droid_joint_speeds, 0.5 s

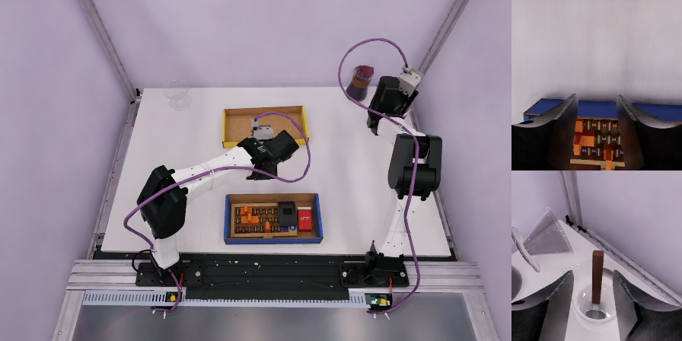R joints -5 119 83 21 44 10, 560 -465 160, 64 -74 -18, -75 -66 1, 40. L joints -53 104 87 -53 -30 -50, 292 32 121, 59 7 -81, 5 -100 -4, 41. Camera -179 25 966, 49 2 -87, 1 -100 -2

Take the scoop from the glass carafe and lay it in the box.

[0.00, 0.00, 0.00, -0.01, 0.00, 0.00, 0.53, 0.26, -0.09, -0.24, 0.50, -0.01, 0.37, 0.54]
